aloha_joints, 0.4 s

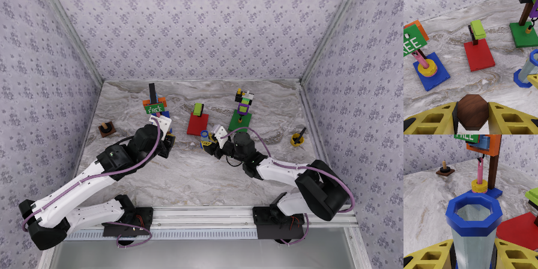R joints 40 78 27 36 -17 -5, 271 -13 162, 52 81 -25, 84 -54 0, 27. L joints -53 54 59 -44 -23 -14, 232 127 266, 75 -30 -59, -40 -91 -4, 24. Camera -169 -1 957, 50 0 -86, 0 -100 -1
[-0.917, 0.948, 1.031, -0.767, -0.397, -0.252, 0.26, 0.696, 1.358, 0.467, 0.636, -0.293, -0.080, 0.29]

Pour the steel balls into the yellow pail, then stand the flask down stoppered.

[-1.094, 1.008, 1.003, -0.606, -0.515, -0.314, 0.14, 0.697, 1.358, 0.467, 0.637, -0.293, -0.080, 0.16]
